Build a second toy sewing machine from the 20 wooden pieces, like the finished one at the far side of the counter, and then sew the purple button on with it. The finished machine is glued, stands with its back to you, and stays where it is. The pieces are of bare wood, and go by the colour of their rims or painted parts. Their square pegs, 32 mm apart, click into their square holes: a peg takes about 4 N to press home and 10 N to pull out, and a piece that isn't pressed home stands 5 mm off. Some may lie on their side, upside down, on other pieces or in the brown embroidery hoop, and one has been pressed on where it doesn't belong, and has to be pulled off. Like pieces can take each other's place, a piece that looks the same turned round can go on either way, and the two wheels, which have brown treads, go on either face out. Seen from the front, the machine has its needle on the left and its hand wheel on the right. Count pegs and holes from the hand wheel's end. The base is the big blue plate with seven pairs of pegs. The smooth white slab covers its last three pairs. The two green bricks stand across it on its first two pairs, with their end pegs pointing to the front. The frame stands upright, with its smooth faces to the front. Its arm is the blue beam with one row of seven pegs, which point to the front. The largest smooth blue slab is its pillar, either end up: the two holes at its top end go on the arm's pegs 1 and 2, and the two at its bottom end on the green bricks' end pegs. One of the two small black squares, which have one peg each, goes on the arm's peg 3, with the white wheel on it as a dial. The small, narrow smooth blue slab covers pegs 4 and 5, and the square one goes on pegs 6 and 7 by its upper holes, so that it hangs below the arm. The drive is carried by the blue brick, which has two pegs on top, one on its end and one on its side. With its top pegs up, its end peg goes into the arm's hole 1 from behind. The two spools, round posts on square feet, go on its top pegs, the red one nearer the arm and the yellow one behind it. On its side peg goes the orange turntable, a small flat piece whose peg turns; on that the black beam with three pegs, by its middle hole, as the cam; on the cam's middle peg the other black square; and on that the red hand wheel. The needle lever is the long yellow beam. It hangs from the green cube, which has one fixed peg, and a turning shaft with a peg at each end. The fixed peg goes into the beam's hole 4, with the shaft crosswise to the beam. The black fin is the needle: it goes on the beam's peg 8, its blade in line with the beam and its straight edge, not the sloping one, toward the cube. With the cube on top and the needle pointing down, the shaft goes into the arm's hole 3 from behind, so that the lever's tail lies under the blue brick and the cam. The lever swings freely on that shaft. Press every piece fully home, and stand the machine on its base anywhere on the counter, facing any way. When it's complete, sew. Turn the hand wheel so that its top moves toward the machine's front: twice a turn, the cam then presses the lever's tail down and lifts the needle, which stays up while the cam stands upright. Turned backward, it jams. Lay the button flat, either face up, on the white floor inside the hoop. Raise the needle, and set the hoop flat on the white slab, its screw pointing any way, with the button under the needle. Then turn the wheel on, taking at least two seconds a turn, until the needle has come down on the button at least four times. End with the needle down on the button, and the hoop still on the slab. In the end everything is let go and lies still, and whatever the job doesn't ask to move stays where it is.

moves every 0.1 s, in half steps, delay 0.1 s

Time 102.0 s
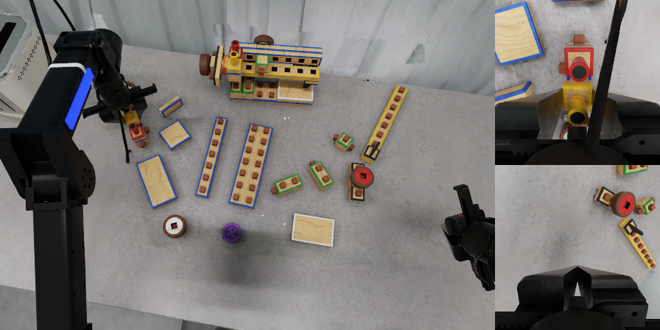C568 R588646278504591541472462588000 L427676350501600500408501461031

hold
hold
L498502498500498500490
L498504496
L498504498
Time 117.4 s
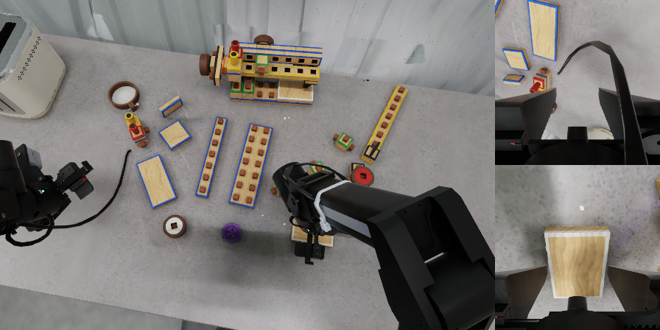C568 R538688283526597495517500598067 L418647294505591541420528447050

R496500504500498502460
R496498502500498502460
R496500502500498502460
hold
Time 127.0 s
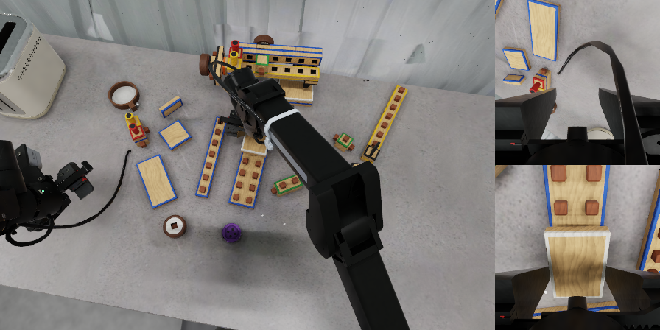C568 R505680340506597524403501524063 L418647294505591541420528447050

R500508500
R502508498
R502506498
hold
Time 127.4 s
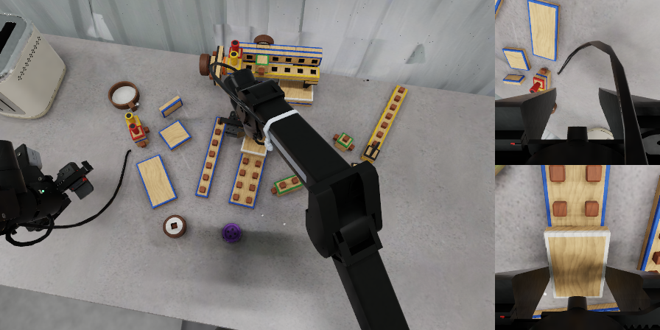C568 R505681340507597524403501524063 L418647294505591541420528447050

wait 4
R500502500
hold
hold
hold
R500504500
R500504500
R500506500
R502510500
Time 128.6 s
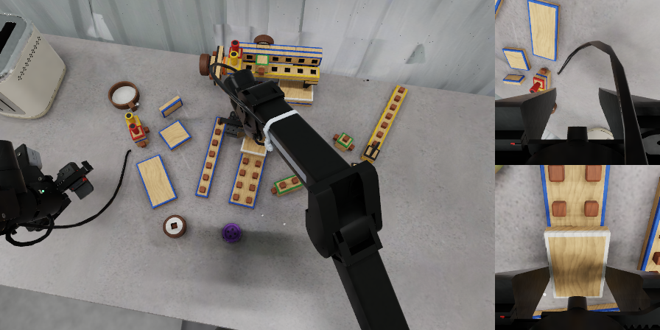C568 R505681340506597525403500524063 L418647294505591541420528447050

R502510500
R500508498
R500508498
R502508498
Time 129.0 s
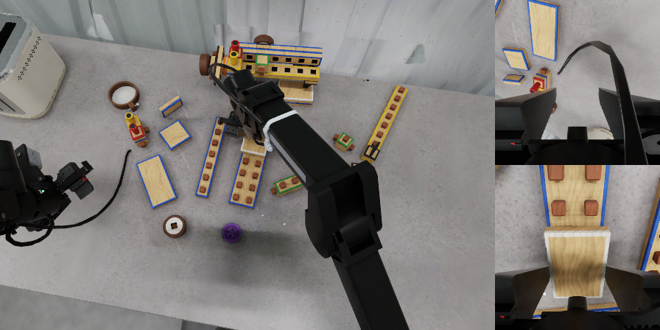C568 R505681341507597525403500524063 L418647294505591541420528447050

R502508498
R502508498
R500508498
R500508498
R504494498
R506482498
R506476498
R504470498
R502472500
R502476506
R500486506
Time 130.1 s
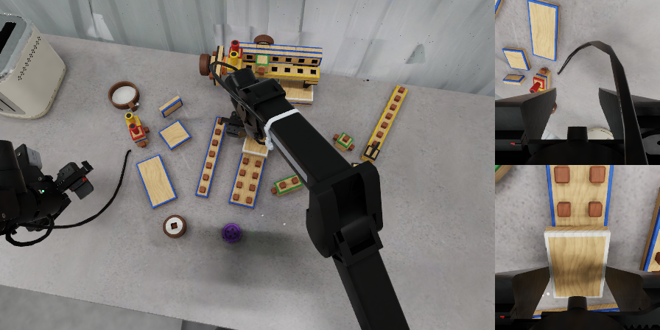C568 R506680340508597523403502524063 L418647294505591541420528447050

R498490504
R498492504
R498492504
R496488506
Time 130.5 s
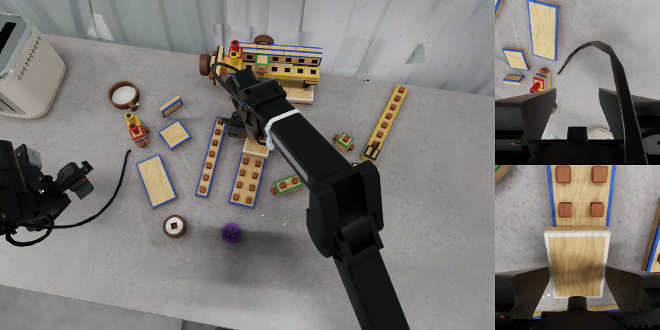C568 R506681340508597523403502525063 L418647294505591541420528447050

R496488506
R498488504
R498488504
R498488504
R498488504
R498490504
R498490504
R500492502
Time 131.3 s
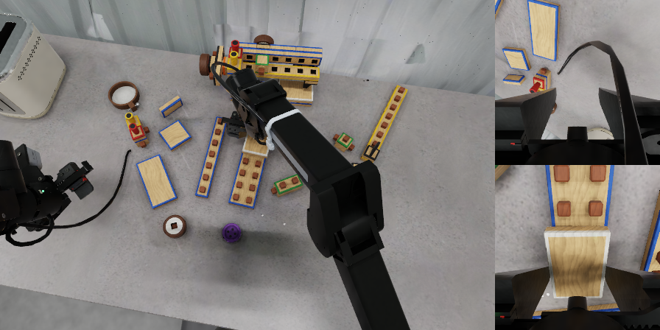C568 R506680340507597524403501524063 L418647294505591541420528447050

R500496500
hold
hold
hold
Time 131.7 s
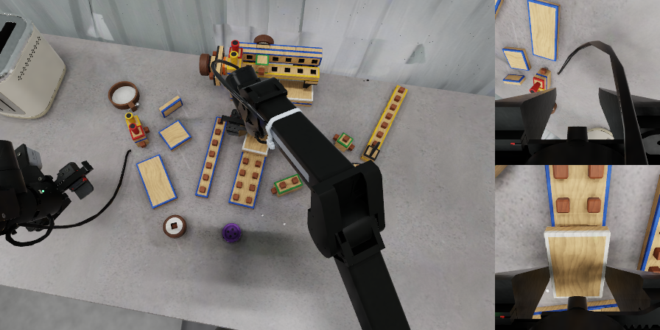C568 R506679340507597524403500524063 L418647294505591541420528447050

hold
R498502498
R498504498
R498506498
R498508498
R498508500
R498506500
R498506500
R498506500
